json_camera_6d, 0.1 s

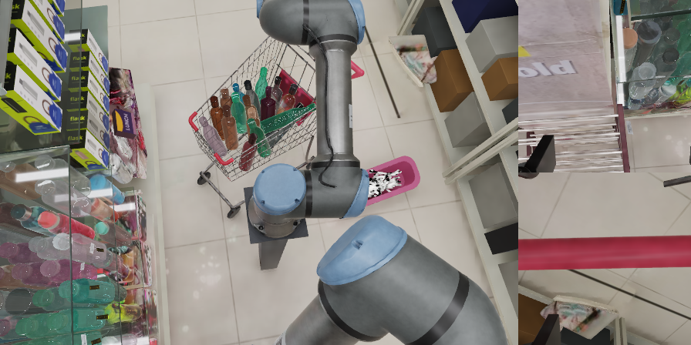R 248 -631 1505, 28 11 95, -65 -71 28, 87. L -250 521 423, -48 37 80, -10 -93 36, 88. Camera 1015, 0 -35 -94
{"right": {"position": [0.248, -0.631, 1.505], "rotation": [-0.708, 0.695, 0.125, -0.648, -0.710, 0.276], "gripper": 0.087}, "left": {"position": [-0.250, 0.521, 0.423], "rotation": [-0.873, -0.094, -0.479, -0.101, -0.926, 0.364], "gripper": 0.088}}

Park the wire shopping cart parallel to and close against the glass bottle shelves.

{"right": {"position": [0.242, -0.637, 1.511], "rotation": [-0.705, 0.695, 0.144, -0.648, -0.713, 0.269], "gripper": 0.088}, "left": {"position": [-0.250, 0.521, 0.423], "rotation": [-0.873, -0.094, -0.479, -0.101, -0.926, 0.365], "gripper": 0.088}}
